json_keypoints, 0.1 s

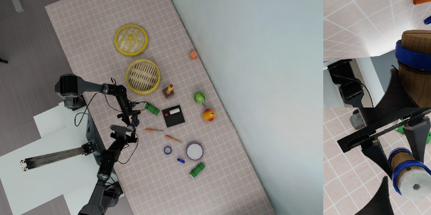R 246 -12 152, 45 39 -80, 80 -58 17, 63. L 272 10 102, -7 -90 -44, 89 -25 38, 38. Camera 407 -88 1199, 5 11 -99, 91 -42 0
{"right": {"points": [191.3, -58.5, 247.8, 212.7, 12.4, 144.7, 278.6, -35.9, 158.5]}, "left": {"points": [279.6, 117.6, 155.0, 297.4, 2.8, 113.2, 245.9, 17.4, 91.3]}}

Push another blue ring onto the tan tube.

{"right": {"points": [195.8, -73.3, 286.8, 231.3, -0.3, 190.2, 284.6, -57.0, 198.6]}, "left": {"points": [279.4, 118.2, 153.2, 295.0, 4.6, 109.3, 248.4, 17.9, 89.5]}}
